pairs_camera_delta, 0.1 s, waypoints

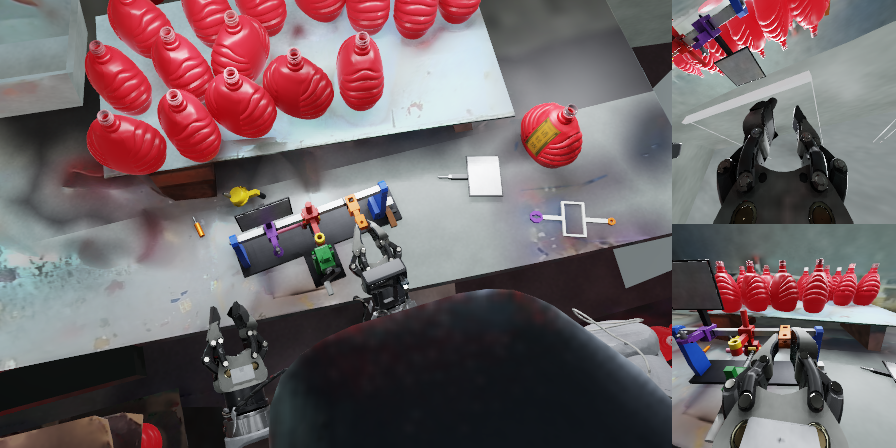R 48 5 942, -35 -93 8, 93 -34 11, 16. L -167 131 807, -26 -95 17, -89 16 -42, 20. Camera 1042, 0 -32 -95

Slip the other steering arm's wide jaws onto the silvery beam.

R: position x=-3 y=-4 z=+0 rotation rx=+0.4 ry=-0.2 rz=+0.5 grip=-16 | L: position x=+0 y=+1 z=+0 rotation rx=+0.1 ry=+0.0 rz=+0.2 grip=+1
